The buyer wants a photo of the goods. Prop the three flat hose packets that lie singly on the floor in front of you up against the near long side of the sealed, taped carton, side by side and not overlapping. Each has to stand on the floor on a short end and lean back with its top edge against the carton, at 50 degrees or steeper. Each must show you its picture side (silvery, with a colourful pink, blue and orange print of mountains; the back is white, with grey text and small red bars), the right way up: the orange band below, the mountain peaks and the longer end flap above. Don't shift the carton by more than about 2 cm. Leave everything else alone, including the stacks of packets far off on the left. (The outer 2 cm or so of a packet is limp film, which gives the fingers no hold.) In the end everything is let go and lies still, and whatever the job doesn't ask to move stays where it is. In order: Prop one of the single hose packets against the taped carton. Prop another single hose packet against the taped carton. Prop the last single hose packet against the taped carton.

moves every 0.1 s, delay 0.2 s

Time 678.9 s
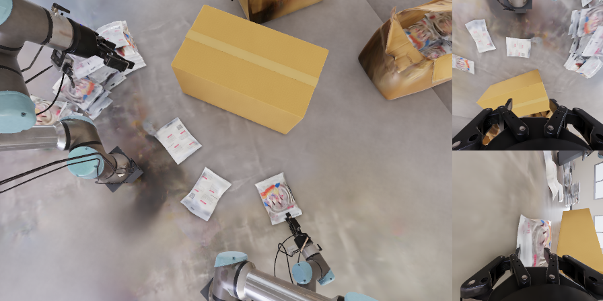C578 R581783219468558575477418553060 L421640355534588533430500572087

R496497507505500502500
R497492505510500505500
R498488503516500507500
R499483502518500508500
R500479502518500508500
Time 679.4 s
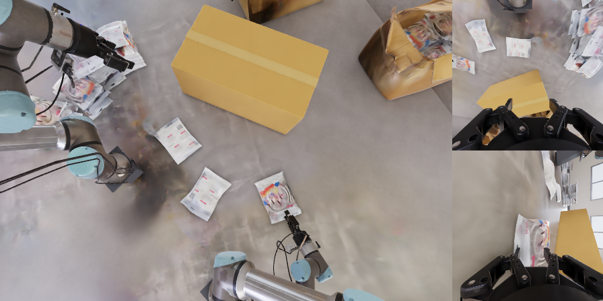C578 R579783222467554577479416550060 L421640355534588533430500572087

R500476502518500507500
R500478501515500506500
R500477502516500506500
R499476503516501507500
R499478503516501507500
